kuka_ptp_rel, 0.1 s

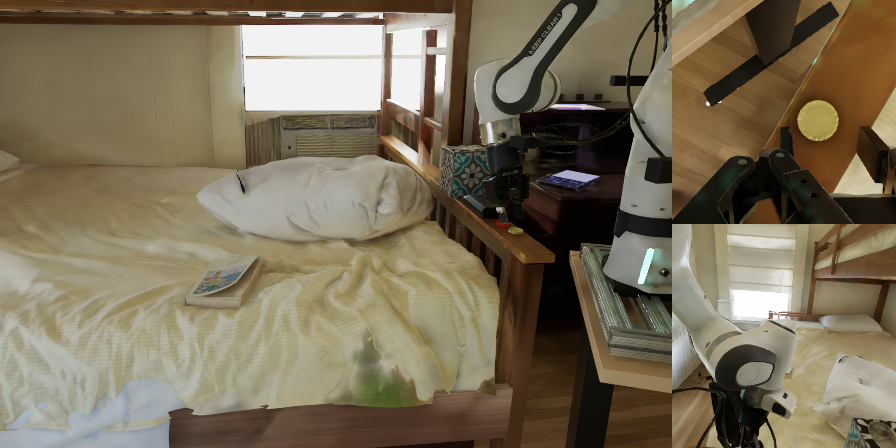R joints -19 -18 0 -166 8 134 13, 259 -64 221, -21 18 -96, 60 80 1, 49. Camera 313 1199 590, 26 -91 -31, -96 -28 1

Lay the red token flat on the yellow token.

PTP_REL {A1 -0.50, A2 1.77, A3 -0.44, A4 1.16, A5 -0.32, A6 0.50, A7 -0.72}
GRIP(49.7)
